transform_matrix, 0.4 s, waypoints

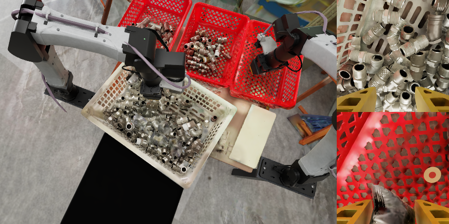R 358 -228 72, 11 12 -99, 61 -79 -3, 38. L 102 108 136, 4 -6 -100, -97 -26 -2, 35. Camera -127 -21 769, 26 9 -96, 36 -93 1
right matrix: 0.787 0.607 0.109 0.358 0.596 -0.794 0.119 -0.228 0.159 -0.029 -0.987 0.072; gripper: 0.038
left matrix: 0.258 -0.965 0.041 0.102 -0.963 -0.260 -0.064 0.108 0.073 -0.022 -0.997 0.136; gripper: 0.035

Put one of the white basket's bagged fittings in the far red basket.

right matrix: 0.825 0.555 0.107 0.367 0.551 -0.832 0.067 -0.246 0.126 0.004 -0.992 0.035; gripper: 0.000
left matrix: 0.326 -0.945 0.036 0.061 -0.942 -0.328 -0.071 0.112 0.079 -0.010 -0.997 0.135; gripper: 0.034
